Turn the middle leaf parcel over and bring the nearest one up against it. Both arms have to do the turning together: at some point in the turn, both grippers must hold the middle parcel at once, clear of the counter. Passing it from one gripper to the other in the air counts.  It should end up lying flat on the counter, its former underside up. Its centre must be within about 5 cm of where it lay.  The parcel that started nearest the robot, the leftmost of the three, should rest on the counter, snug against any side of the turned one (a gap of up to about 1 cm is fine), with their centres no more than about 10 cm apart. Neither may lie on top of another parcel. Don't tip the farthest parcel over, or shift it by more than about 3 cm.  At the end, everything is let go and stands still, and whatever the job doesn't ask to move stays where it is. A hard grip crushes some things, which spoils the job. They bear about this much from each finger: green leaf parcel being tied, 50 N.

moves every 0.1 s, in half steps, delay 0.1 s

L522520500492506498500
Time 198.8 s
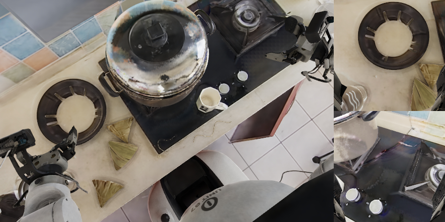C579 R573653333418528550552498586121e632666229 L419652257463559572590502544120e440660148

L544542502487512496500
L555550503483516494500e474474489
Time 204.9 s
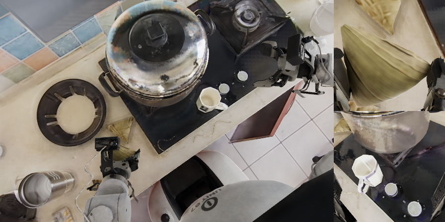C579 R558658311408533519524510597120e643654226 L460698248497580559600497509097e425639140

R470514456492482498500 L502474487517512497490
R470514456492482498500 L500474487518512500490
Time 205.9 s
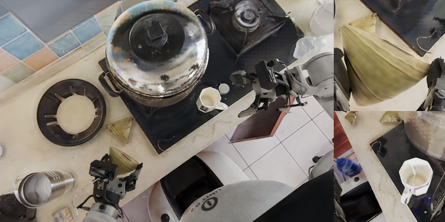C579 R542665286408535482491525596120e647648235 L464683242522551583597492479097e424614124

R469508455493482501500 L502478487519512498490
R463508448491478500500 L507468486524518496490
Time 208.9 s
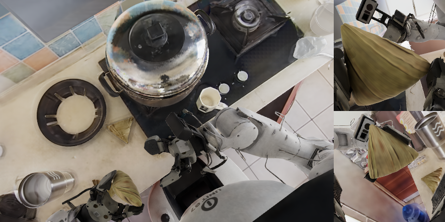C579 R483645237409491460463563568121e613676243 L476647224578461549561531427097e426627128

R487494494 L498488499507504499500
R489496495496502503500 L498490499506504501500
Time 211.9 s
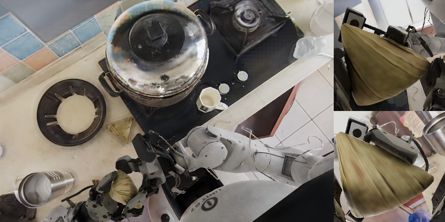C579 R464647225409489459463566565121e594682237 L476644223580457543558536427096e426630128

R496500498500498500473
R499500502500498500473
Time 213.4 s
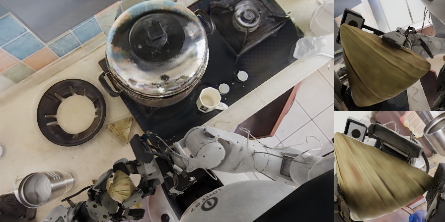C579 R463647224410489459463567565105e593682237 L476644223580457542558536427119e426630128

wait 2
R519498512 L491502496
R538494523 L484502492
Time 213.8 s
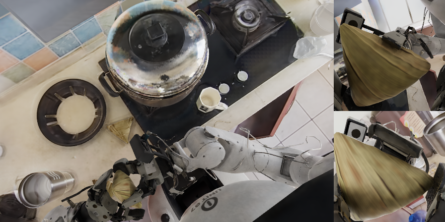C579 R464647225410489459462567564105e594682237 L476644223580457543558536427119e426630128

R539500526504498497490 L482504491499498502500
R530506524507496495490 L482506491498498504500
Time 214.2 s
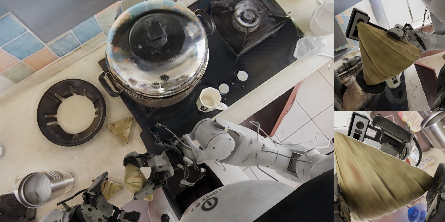C579 R470648229410493456463566565105e599681241 L472645221580459544559535427119e426627127

R489536517526488484490 L478506491488492510500
R480542517529486481490 L479506492487492512500
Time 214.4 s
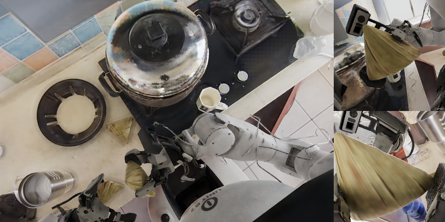C579 R470652230412502452464563569105e597680245 L470646220580463548560534427119e425623126

R478546513530484479490 L479506492486492511500
R475544514529484481490 L479508492487492509500
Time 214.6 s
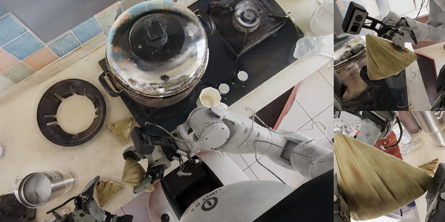C579 R469657232416514448464558573105e593679251 L468646220579469552561533427119e425617125

R475544514529484481490 L479508492487492509500
R475544514531484482490 L479508492486490511500
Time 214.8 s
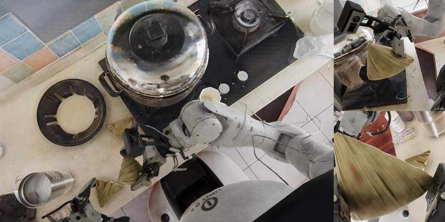C579 R466662233420526445464553577105e588678257 L465647219579474556562531428119e424612124

R475542514531484482490 L480508490486490511500
R476544513530484479490 L480508490486492511500
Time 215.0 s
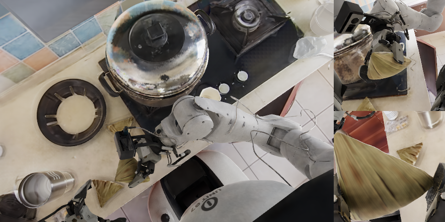C579 R464667234426537444463547580105e582676262 L463648218577480560563530429119e424606124

R476544513530484479490 L480510490486492511500
R475544514529484481490 L480510490487492509500
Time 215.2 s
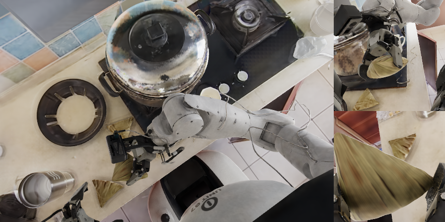C579 R462673235433549445462541583105e576673266 L461649217576486564565528429119e424600124

R475544514529484481490e445452553 L480508490487492509500
R475544514530484479490e444444555 L479508492486492511500
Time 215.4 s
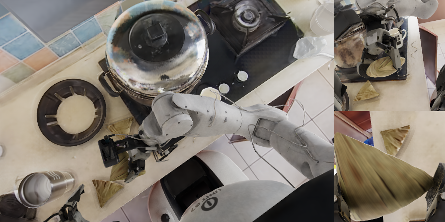C579 R460678236440559446460536584105e570669269 L459650216574491566566527430119e425595124

R476544517532484480490 L479508492486492511500
R477546515532484480490 L479508492486492511500
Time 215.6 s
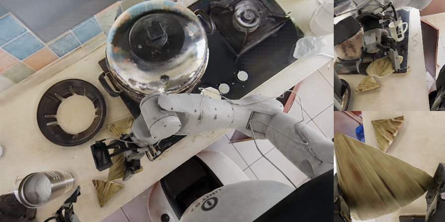C579 R458683238448569450457530585105e564664274 L456651216572498569567525430119e426590125

R478546513530484479490e436440526 L479508492486492511500
R477544515530484479490e434432525 L479506492487490509500
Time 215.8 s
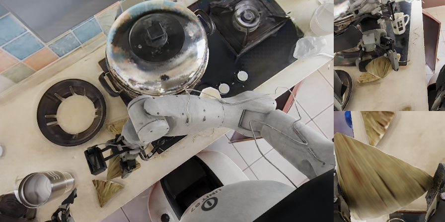C579 R456688239456578455454524586105e558660276 L454652215570504571568524431119e427586126

R476544522532484480490 L479506492487490509500
R476546517530484479490 L480508490486492511500
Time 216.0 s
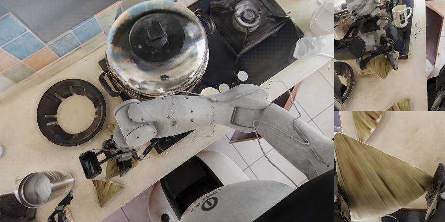C579 R453693240465585461450518585105e551653277 L452653214567510573570523433119e428581126

R477546515530484479490 L478508491487492512500
R479546514530484479490e429438480 L478506491487492512500
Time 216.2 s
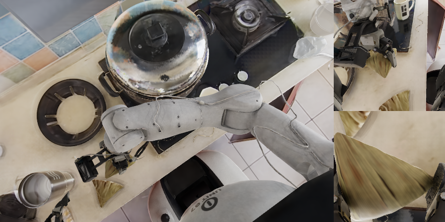C579 R451699242476593471445512583105e542648275 L449654213564518575572522434119e430576127

R483550512524488483490e442444482 L479506492487492509500
R484552519521492488490 L479506492487492509500
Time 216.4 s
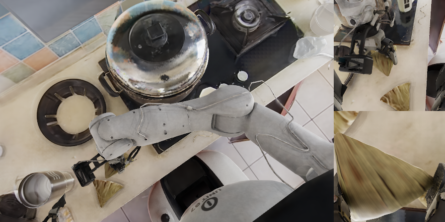C579 R449703242482595476443509581105e537644273 L447655212561523576573521435119e431574128

R491554513513496493490 L479508492486492511500
R496552504506498496490 L478506491486492511500
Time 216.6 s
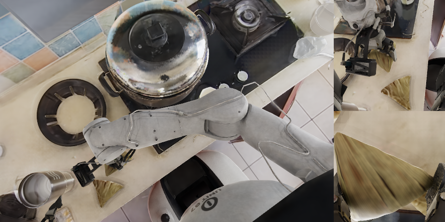C579 R448708244486597482441506580105e534641270 L445656211558529576574521436119e433570128

R499550502e490496488 L479506492487492509500
R500544500e493496492 L479508492487490509500
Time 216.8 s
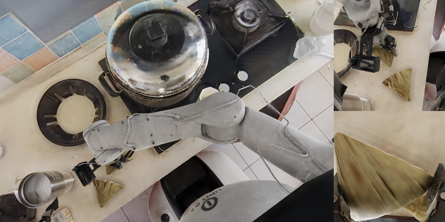C579 R448714244487598483440506580105e532642268 L442656210554535576575520437119e434567129

R501522507 L479506492487490509500
R500506504 L479506492486492511500
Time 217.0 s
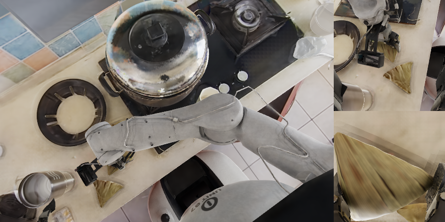C579 R448717244487598483440506580105e532641267 L440657210550541576577519439119e436564130

R500500500500500500514 L484510496486494511500
R500500500500500500513 L490512502487496509500
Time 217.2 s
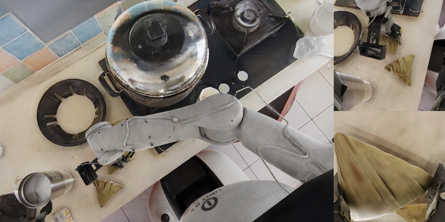C579 R448718244487598484440506580106e532641267 L438658209546547575578519441119e438562131

R504470502499500502509 L502518510486498506500
R508440502498500504500e513470540 L511524519484502505500
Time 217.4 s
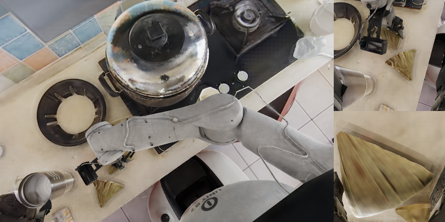C579 R448717244487598484440506580116e532641268 L437660209543552574579518441119e439560132

R504450506e509468536 L511514514490502502500
R517456515498498508500 L515514519490504502500
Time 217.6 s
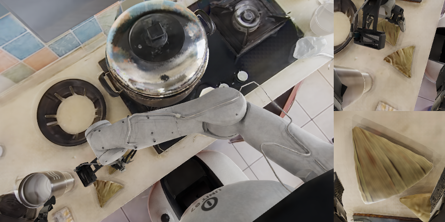C579 R449711243486597482441506580116e533639272 L437663210543557570578516440119e438560133

R531448513494500513500 L520526523486504502500
R529450514494500513500 L523520525490506502500
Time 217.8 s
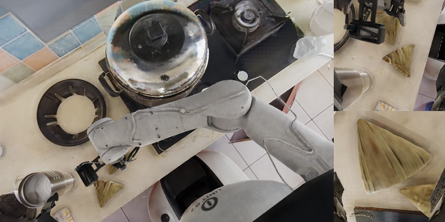C579 R451707244483597481440505580116e536637276 L438665212542561567578514439119e437560134

R535454511493500514500 L521520521490506502500
R546452512491500518500e573482563 L520522523488504501500
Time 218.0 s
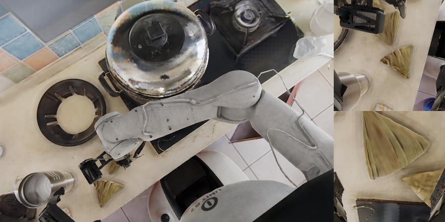C579 R454702246479595479440505580116e542637282 L440667214543564564576512437119e436561135

R552450517488500519500e585482562 L522522524488504501500
R535468515495500511500 L517512515493504501500
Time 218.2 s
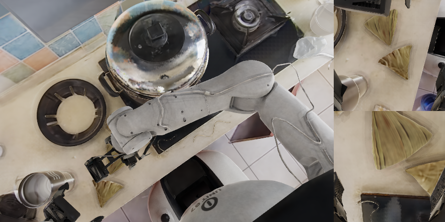C579 R459697246472593475440504580116e550636288 L442670216543567560576510436119e434562136

R534468512494502513500 L516512517494504499500
R544456511490500520500 L517520520490504502500
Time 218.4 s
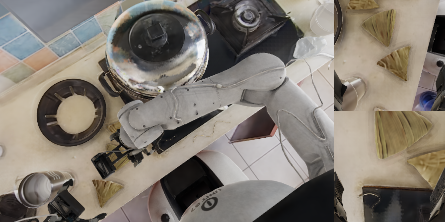C579 R463693247467590472440503580116e558635293 L444672218544569557575507434119e432564138

R550456516490502520500 L518522522490504502500
R538470510492500512500 L516514517493504501500
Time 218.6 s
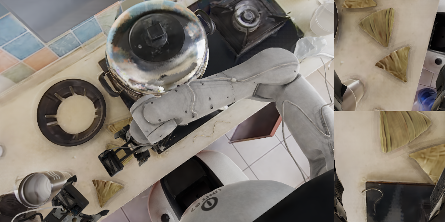C579 R467689249462587470440502580116e564635295 L445674220543572555574506433119e431565139

R530474508493500510500 L513512513494502499500
R528474507495502511500 L511512514494502499500
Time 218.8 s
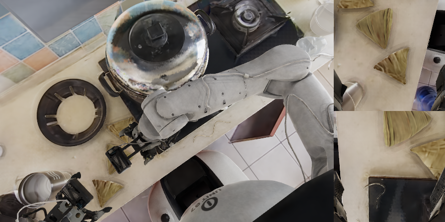C579 R471686250458584467440501580116e572635297 L446675221544574552574504433119e429566141

R528476507495502511500 L509510513495502502500
R521480506496500509500 L506508510496502503500
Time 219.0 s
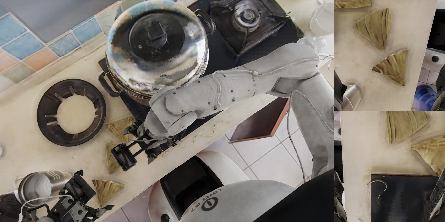C579 R473684251455583466440501580116e575635298 L447676222544575550573502432119e428567142

R517486506496500507500 L507506508e490512502
R514488503 L505506507498502499500e491512500
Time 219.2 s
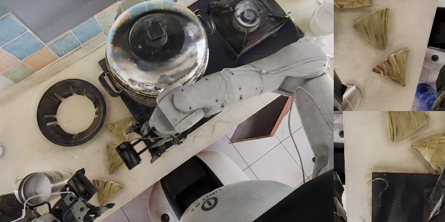C579 R475682251453581465440500580116e579635298 L448677223543576549573502432119e428567143

R513490502496500503500 L505502507
R510490503 L501502507497500501500
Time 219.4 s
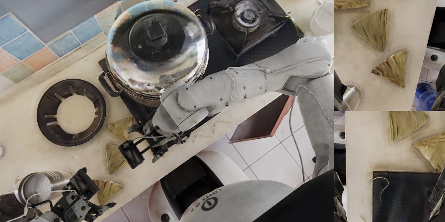C579 R477681251452580464440500580116e581635298 L448678224544576548572501431119e427568143

R509492504498500504500 L501504507
R510490503497500505500 L504504506
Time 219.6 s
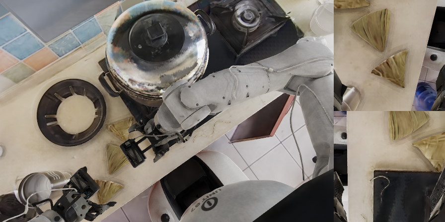C579 R478680252451579463440500580116e584635299 L449678224544577547572500431119e426569144

R510492503 L502504505497500501500
R506496501 L500500504
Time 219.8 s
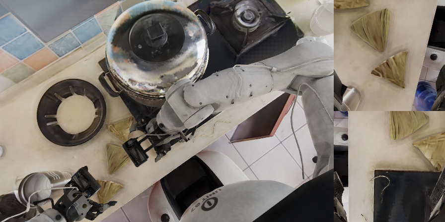C579 R478679252450578463440500580116e585635299 L449679224544577546573500431119e426569145

hold
hold
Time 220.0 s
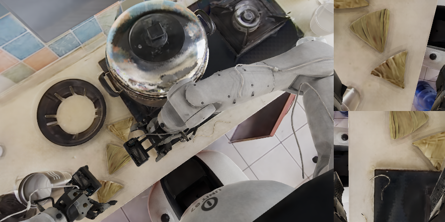C579 R479679252450578463440500580116e586635299 L449679225544577546573500431119e426569145

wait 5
L489528490493502514500
L479556479486502529500
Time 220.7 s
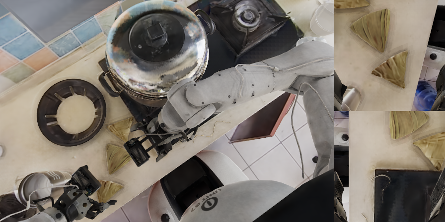C579 R479679252450578462440500580116e586635299 L447681224540580544572502431119e426569147

L493540483488502519500
L494540481489502517500
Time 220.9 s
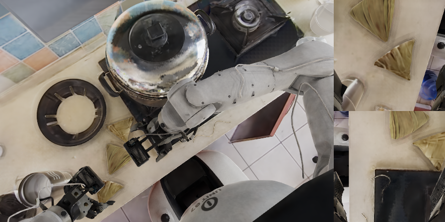C579 R479679252450578462440500580116e586635299 L446685223534585541572505431119e425568149

L479556479486502529500
L492540480488502519500
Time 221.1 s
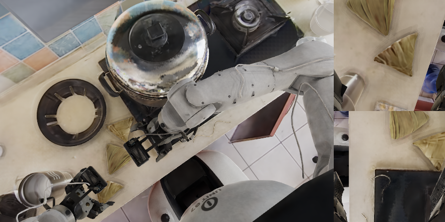C579 R479679252450578462440500580116e586635299 L443690221526589537571508430119e425568151

L495540482489504517500e487518522
L483556480485502526500e481526538
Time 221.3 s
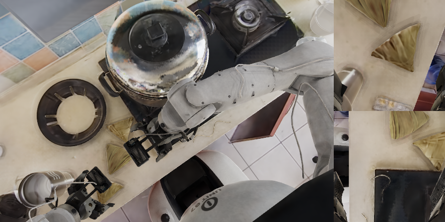C579 R479679252450578462440500580116e586635299 L442694219520592533570510429119e424569155

L496540487491502513500
L502540487494502508500
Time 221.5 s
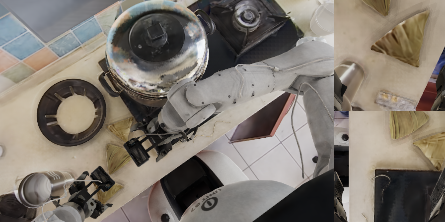C579 R479679252450578462440500580116e586635299 L440699217512595529569513429119e422572158

L492556489493500514500
L496562489493502510500
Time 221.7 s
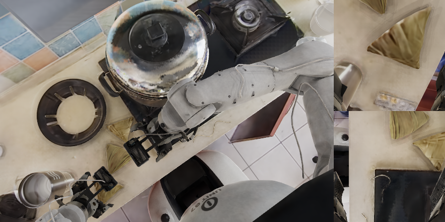C579 R479679252450578462440500580116e586635299 L439703216508596527568514428119e421574161

L502560492496502504500
L500552496
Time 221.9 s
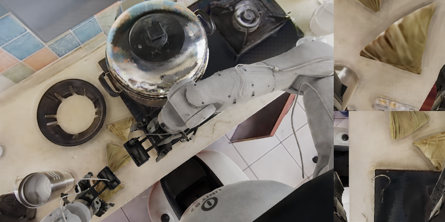C579 R479679252450578462440500580116e586635299 L439709216505597525567515427119e419578166

L502544496
L503524499
